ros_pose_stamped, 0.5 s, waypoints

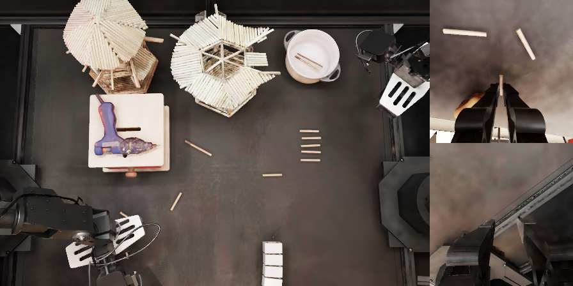R 215 -370 106, -2 -2 -100, 76 -65 -1, 25. L -90 184 27, -31 -13 -94, 40 -92 0, 3. Camera -2 -3 871, 16 -1 -99, -1 -100 1
right_pose: {position: {x: 0.2150, y: -0.3704, z: 0.1064}, orientation: {x: 0.907, y: 0.421, z: -0.013, w: 0.003}}
right_gripper: {position: 0.0252}
left_pose: {position: {x: -0.0897, y: 0.1843, z: 0.0265}, orientation: {x: 0.964, y: 0.202, z: -0.169, w: 0.034}}
left_gripper: {position: 0.0031}

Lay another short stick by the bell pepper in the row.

right_pose: {position: {x: 0.2149, y: -0.3705, z: 0.1062}, orientation: {x: 0.907, y: 0.420, z: -0.013, w: 0.002}}
right_gripper: {position: 0.0261}
left_pose: {position: {x: -0.0900, y: 0.1815, z: 0.0490}, orientation: {x: 0.964, y: 0.201, z: -0.170, w: 0.037}}
left_gripper: {position: 0.0000}
